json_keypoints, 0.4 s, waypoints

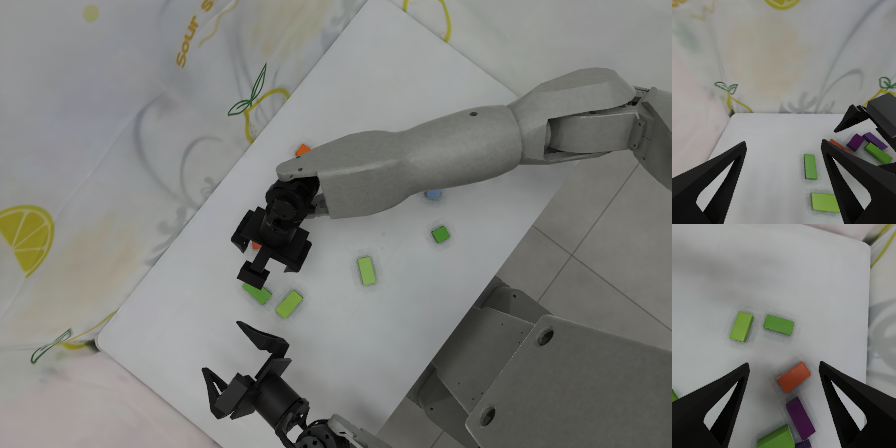R 501 105 90, -3 58 -82, 98 20 10, 83. L 447 248 191, 94 2 -35, 1 -100 -1, 89. Camera 406 17 839, 4 -6 -100, -79 -61 0
{"right": {"points": [504.9, 35.3, 188.0, 450.4, 94.5, 85.1, 551.1, 114.9, 95.2]}, "left": {"points": [334.9, 246.4, 233.5, 447.9, 193.8, 190.5, 446.4, 302.9, 191.5]}}

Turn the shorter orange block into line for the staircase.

{"right": {"points": [548.3, 68.6, 164.4, 493.4, 49.7, 47.5, 566.6, 122.2, 46.8]}, "left": {"points": [334.8, 245.0, 231.5, 447.8, 192.4, 188.6, 446.2, 301.5, 189.5]}}
